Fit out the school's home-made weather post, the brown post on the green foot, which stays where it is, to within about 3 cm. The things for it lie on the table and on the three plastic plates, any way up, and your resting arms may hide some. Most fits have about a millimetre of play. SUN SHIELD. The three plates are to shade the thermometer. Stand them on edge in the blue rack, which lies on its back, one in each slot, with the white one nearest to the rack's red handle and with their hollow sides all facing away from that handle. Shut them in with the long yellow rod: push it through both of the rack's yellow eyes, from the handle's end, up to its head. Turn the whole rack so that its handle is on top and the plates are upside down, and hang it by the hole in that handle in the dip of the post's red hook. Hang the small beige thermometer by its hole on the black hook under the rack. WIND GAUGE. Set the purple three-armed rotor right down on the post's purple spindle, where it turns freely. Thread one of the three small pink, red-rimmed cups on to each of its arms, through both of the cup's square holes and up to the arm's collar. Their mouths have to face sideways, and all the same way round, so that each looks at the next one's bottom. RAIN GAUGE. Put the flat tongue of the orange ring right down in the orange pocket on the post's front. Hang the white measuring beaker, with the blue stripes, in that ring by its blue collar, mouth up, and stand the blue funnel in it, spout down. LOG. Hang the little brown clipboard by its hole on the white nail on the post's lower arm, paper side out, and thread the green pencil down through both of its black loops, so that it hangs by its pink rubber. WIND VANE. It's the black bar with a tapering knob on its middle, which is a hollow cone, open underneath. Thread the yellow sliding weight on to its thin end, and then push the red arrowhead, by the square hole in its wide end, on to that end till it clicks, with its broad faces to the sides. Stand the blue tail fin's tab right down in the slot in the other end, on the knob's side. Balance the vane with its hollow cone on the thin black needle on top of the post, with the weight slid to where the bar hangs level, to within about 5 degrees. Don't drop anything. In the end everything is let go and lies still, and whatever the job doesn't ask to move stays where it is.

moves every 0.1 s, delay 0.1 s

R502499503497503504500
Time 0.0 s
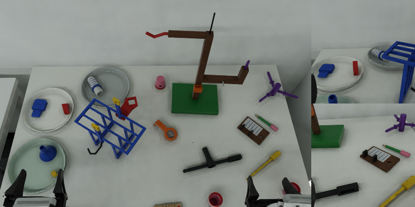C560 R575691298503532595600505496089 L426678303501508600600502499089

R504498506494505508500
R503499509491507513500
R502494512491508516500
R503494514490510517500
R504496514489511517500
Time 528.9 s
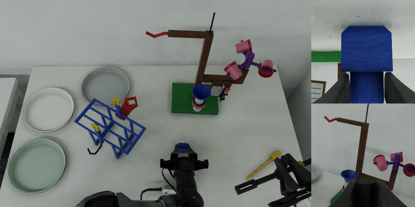C560 R565640296468502595594487532016 L523714331505550586400500506032

L500500500500501500512
hold
hold
hold
L498491492
L497481484501499499500
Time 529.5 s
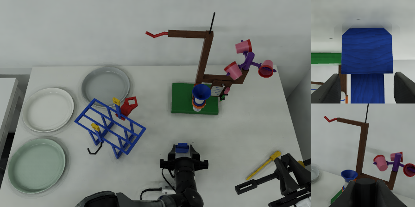C560 R565640296468502595594487532016 L523715331505551586400500506046

L497479481
L498482480
L497488483
L497492486
L498495488
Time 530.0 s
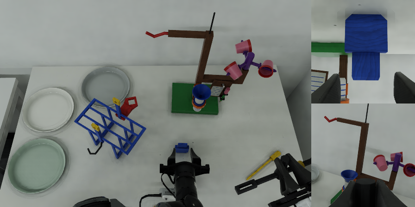C560 R565640296468502595594487532016 L522709325506550587400502505046

L499497489499500502500
L499499488
L499499488
L499499490
L499498493
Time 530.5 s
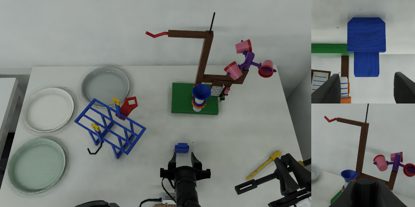C560 R565640296468502595594487532016 L523709322506551586400501506046

L498498495
L498498497
L498498497
L498498497
L499499497
L499499498
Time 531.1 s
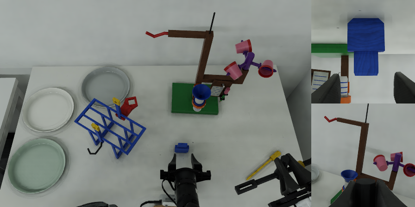C560 R565640296468502595594487532016 L522708321505550586400501506046

hold
hold
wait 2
L500497504496497495500
L500493507492493489500
L500490508488490485500
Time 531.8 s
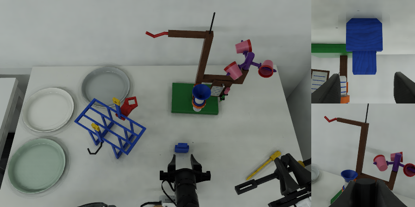C560 R565640296468502595594487532016 L522708320504552585400502504046

L500489508486489483500
L500490506485489483500
L501492505485489483500
L502493506485489482500
L503493506485490481500
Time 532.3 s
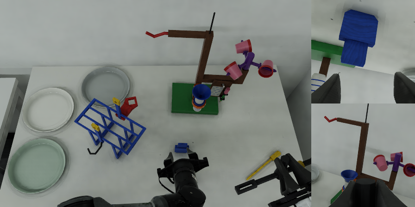C560 R565640296468502595594487532016 L519704322500566575403519483046

L505493507485490480500
L506492507485491480500
L508492508485491479500
L510492509486491479500
L512493511487491478500
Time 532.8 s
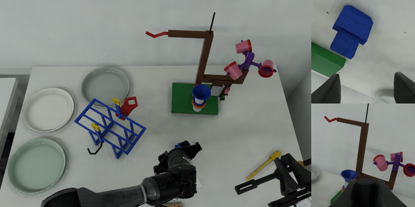C560 R565640296468502595594487532016 L515702325500580560413530460046

L512493512487490477500
L513493513487490476500
L515492514488489476500
L516495515488489476500
L517499516488489476500
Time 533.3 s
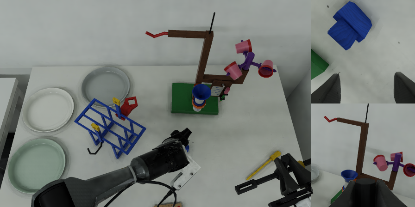C560 R565640296468502595594487532016 L512701328505590544429534438046

L517502517488488476500
L518503518489487476500
L518504518489487476500
L519503518489486476500
L517506516488485476500
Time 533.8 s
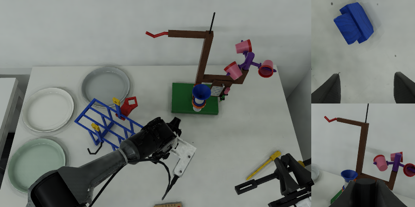C560 R565640296468502595594487532016 L510705331515595527449531420046

L516510514488484477500
L517513513487484478500
L517515513487484479500
L517509513492487482500
L517507511492487483500
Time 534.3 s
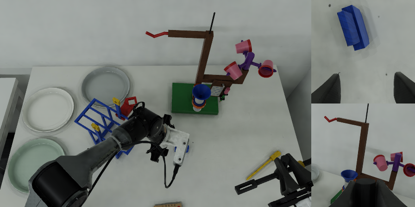C560 R565640296468502595594487532016 L510711332527596510468518407046

L518506509492487484500
L517504509493488485500
L517503509493488486500
L517501509493487485500
L517497510493487485500
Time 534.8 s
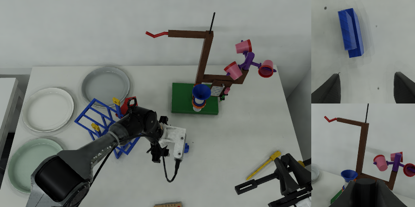C560 R565640296468502595594487532016 L511715331534594501479508403046

L517494510494487485500
L518492510495488486500
L519492508495489486500
L519493507496490487500
L517494509498490489500
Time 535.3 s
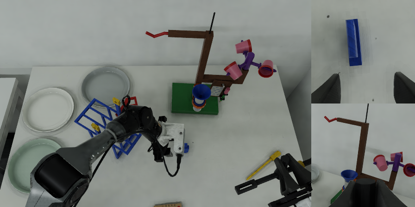C560 R565640296468502595594487532016 L513714330542591495486501401046

L514495510499491491500
L513495512500492492500
L513495512500492492500
L513494512501492492500
L512494511501493493500
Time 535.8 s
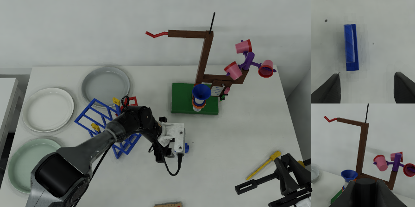C560 R565640296468502595594487532016 L514714330545589494489499401046

L509494509501495494500
L506496506500497496500
L503497503500498498500
L502498502
L501498501
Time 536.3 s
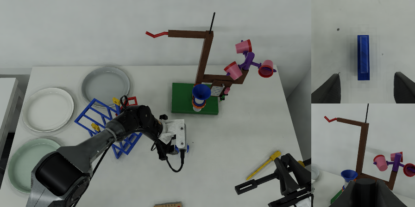C560 R565640296468502595594487532016 L517713332549587497494499400046

L501498500
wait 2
L509504501502501500492
L518509503504502500492
L515508503503502500495
L514512500501502500491
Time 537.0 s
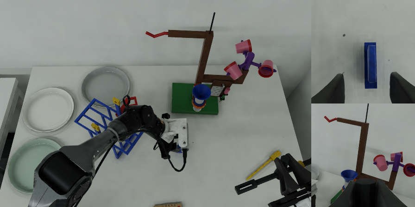C560 R565640296468502595594487532016 L520714333550586499494502400038

L511514499500501500492
L510512499
L509511498
L507509498
L506508499
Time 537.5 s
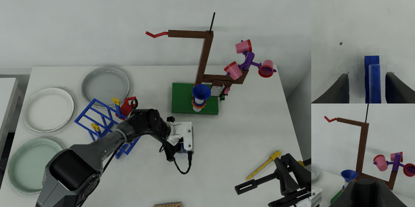C560 R565640296468502595594487532016 L523720333550587498494501400031

L505508499
L505508498500500500500
L501507497499500501500
L498505496498501501500
L498503496
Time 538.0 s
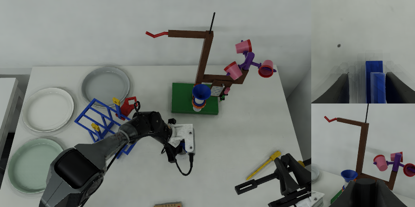C560 R565640296468502595594487532016 L524723333550587498494501400031

L498501496
L499501496
L499500496
L499501496
L499501496
L499500497
L499500498
L499500498
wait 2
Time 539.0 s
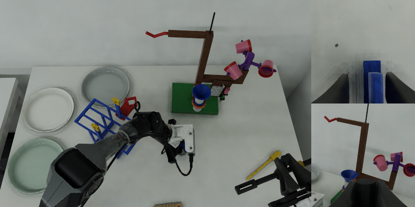C560 R565640296468502595594487532016 L524724333550587497493500400031

hold
L499500499500500501475
L499500499500500501475
L499500500500500501488
L499500500500500501495
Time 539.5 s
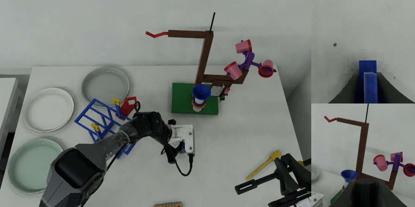C560 R565640296468502595594487532016 L524724332549587497493500400012

L499500500500500500495
L499500500500500500495
L497483501
L495466501
L494466495503495501490
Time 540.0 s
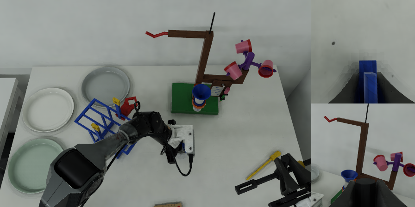C560 R565640296468502595594487532016 L523722332548587496493499400012

L495471492506489502490
L490484484508484503490
L489493476508482503490
L488499476506481501490
L488501480505480499490
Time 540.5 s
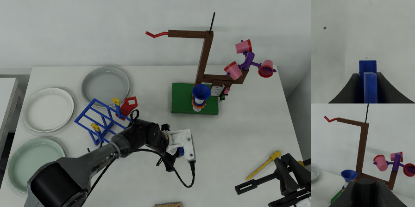C560 R565640296468502595594487532016 L518714324543590507508504400012

L490503488502478496490
L493504493499477493490
L496504499498479492490
L499504502499481492490
L501508504500487495490
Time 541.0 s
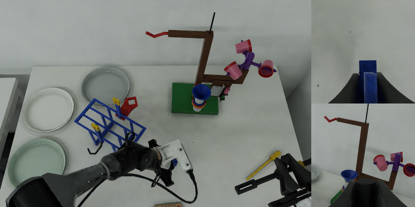C560 R565640296468502595594487532016 L512715316542589516535501406012

L503511506501492497490
L503513507502496498490
L503514507502497499490
L503513507
L504513508503499500490
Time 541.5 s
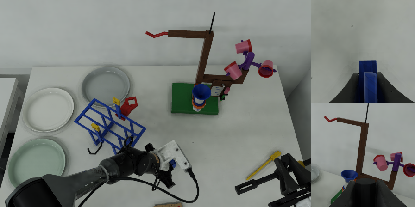C560 R565640296468502595594487532016 L511718315543589518544497410012

L506513509504500499490
L507513509504500499490
L506512509504500499490
L505510508504500499490
L504507508504500499490
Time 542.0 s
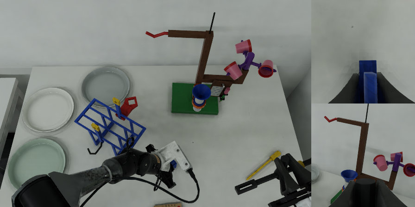C560 R565640296468502595594487532016 L512721316543588518544497410012

L503506507503500500490
L502506507503499500490
L502506507503499500490
L502506507503500500490
L502504506
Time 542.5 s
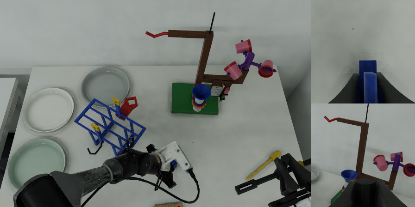C560 R565640296468502595594487532016 L513722317544588519544498410012

L501502504
L501500503
L501499502
hold
hold
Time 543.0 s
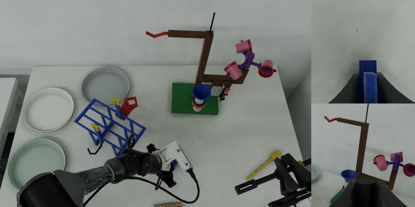C560 R565640296468502595594487532016 L513723317544588521544499410012

hold
L500501500
L500503500
L500505500
L499507499
L498506499
L498504498
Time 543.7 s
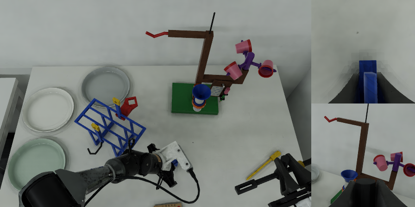C560 R565640296468502595594487532016 L514723318544587521544499410012

L498503498
L498502498
L498502498
L498502498
L498502498
L498502498
L498502498
L498502498
L498502498
L498502498
L498502498
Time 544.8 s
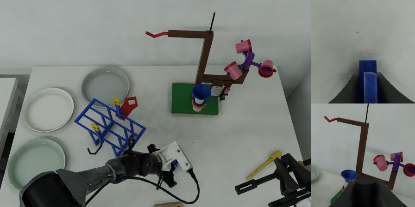C560 R565640296468502595594487532016 L514724318545587522544500410012

L498502498
L499501499
L499501499
L499501499
L499501499
L499501498
L499501498
L499501499
L499501499
L500501498
L500501498
hold
L499501499500501501518
L500501499500501501518
L500500500500500501514
L504496506
L505494507503499498500
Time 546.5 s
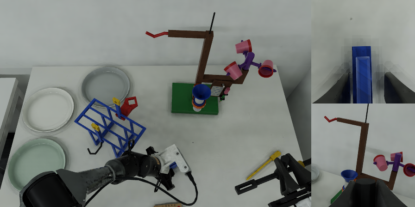C560 R565640296468502595594487532016 L512726316542589518543498410029

L505494507503499498500
L505494506503500498500
L498484505502499498500
L490475502
L486470498
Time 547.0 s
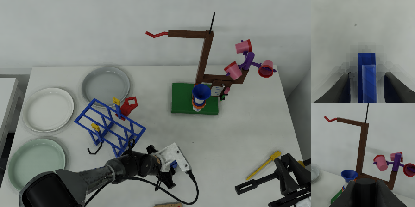C560 R565640296468502595594487532016 L512723317543588521544500410029

L485471493
L486481491
L488488491
L491495494
L493499496
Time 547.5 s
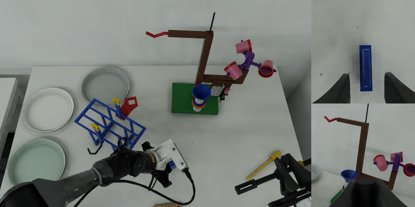C560 R565640296468502595594487532016 L509713316545587521543500410029

L495501498
L495502498
L495501498
L495502498
L496501499
L498501499
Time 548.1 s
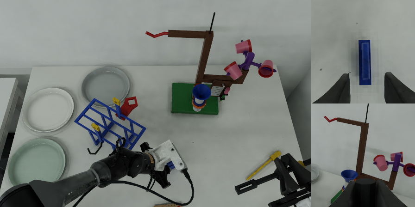C560 R565640296468502595594487532016 L508713315544587521544500410029

hold
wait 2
L503499498500499498500
L507498497500497496500
L507498497500496496500
L507498498500494495500
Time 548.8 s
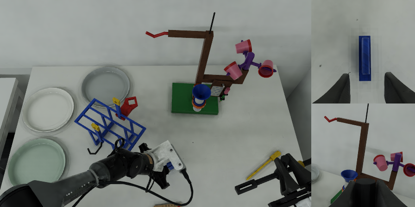C560 R565640296468502595594487532016 L508713315544587521545499411029

L506498498500494495500
L505498498500494495500
L505498498500494495500
L505498498500494495500
L505499499500494495500
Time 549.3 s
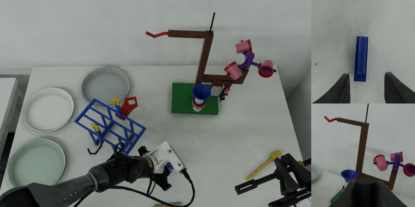C560 R565640296468502595594487532016 L508714313546586524551496414029

L504499499500494496500
L504498499500494496500
L504498499500494495500
L504498500501495496500
L504499500501495496500
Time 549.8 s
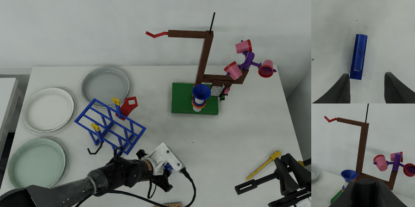C560 R565640296468502595594487532016 L508714312547584526558493419029

L504498500501494496500
L503498500501494495500
L502498500501494495500
L502499500501495496500
L502499501502495496500
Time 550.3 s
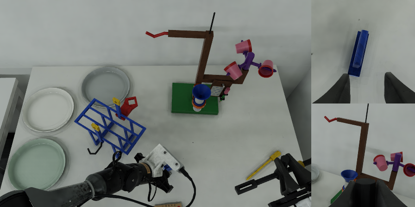C560 R565640296468502595594487532016 L508714312548583529564489424029

L503499501502496496500
L502498501502494495500
L502498500502493495500
L501499500502492495500
L500499500501492495500
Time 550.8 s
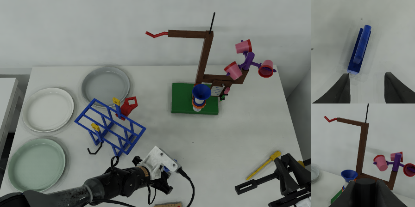C560 R565640296468502595594487532016 L507714311550580533568487428029

L500499501501491494500
L499499501502491494500
L498499502502490493500
L498499502503490493500
L497499502504489492500
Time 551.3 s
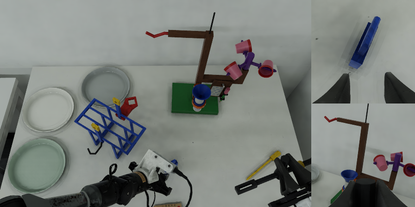C560 R565640296468502595594487532016 L505715310550578538576482438029

L496499502505490492500
L496500503506491493500
L497501504506493495500
L499502504507495497500
L500502504507496497500
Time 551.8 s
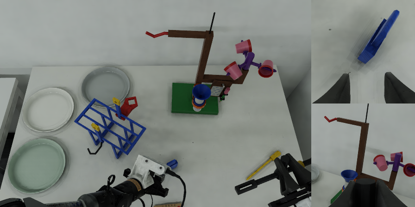C560 R565640296468502595594487532016 L502716309550573547582477448029

L499503504507497497500
L499503504507497497500
L501501503508498498500
L503500503509500498500
L503499504509501498500
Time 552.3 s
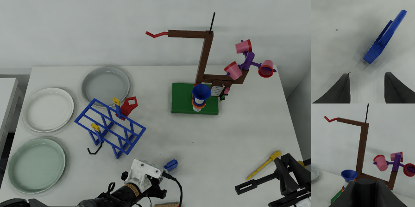C560 R565640296468502595594487532016 L501717309550568554584476451029

L503499504509501498500
L504497503509501498500
L504496503509502498505
L503495504508502498505
L503497504507501498500
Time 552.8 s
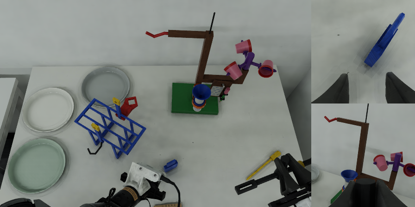C560 R565640296468502595594487532016 L500716309552563558584477450032

L504498503506502499500
L504498503505502500500
L505498503504502500500
L505499503504502500500
L504498503504502500500
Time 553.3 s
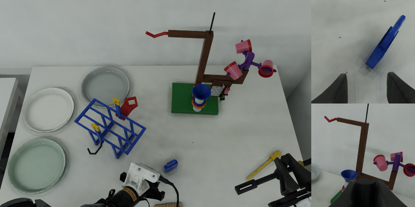C560 R565640296468502595594487532016 L500716310552561560584478450033

L504498502503501500500
L503498501
L501499501
L501498501
L500499502
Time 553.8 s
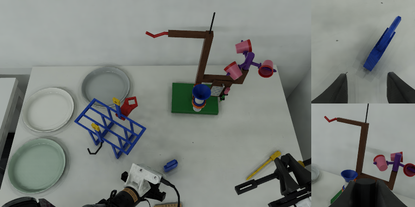C560 R565640296468502595594487532016 L501716310553560560583479448033

hold
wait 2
L500499500501500499500
L500499500503500498500
L500500499504501498500
L500501497504501498500
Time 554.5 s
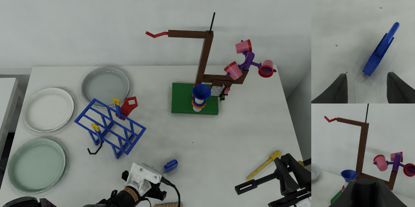C560 R565640296468502595594487532016 L502715311554557562583479448033

L500502496504502499500
L500501496504503499500
L500501496505503499500
L499501495505503498500
L499501496504502498500
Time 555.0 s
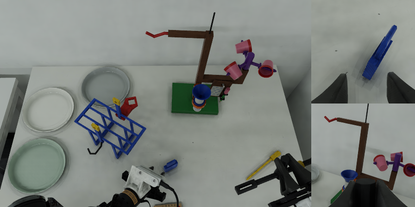C560 R565640296468502595594487532016 L502715311556552565582481445033

L499501496504502498500
L499500496504502498505
L498500497505503498505
L495500500505502497500
L493500503506501497500
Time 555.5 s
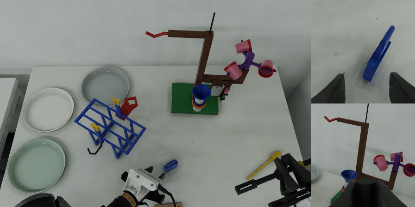C560 R565640296468502595594487532016 L502715311558546567580482443038

L494499502505501497500
L495499502505502497500
L497499500504503498506
L498499500503504498506
L498500499502505499505
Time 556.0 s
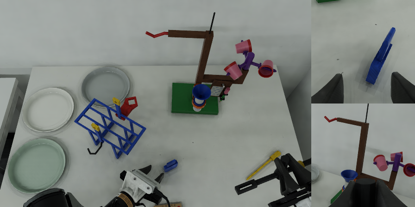C560 R565640296468502595594487532016 L501715312561540568578484439042

L498500499501506499500
L499499499501506500500
L499497499500507500500
L501495501501507501500
L503494503502507501500
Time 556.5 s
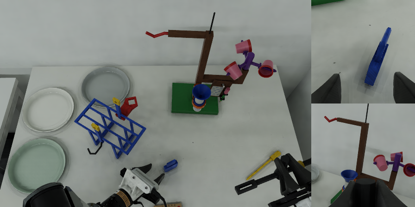C560 R565640296468502595594487532016 L501715312567539564573485433045

L503495502501507501500
L503495502501507502500
L502496501501507502500
L502496501501506502500
L502496502501506502500
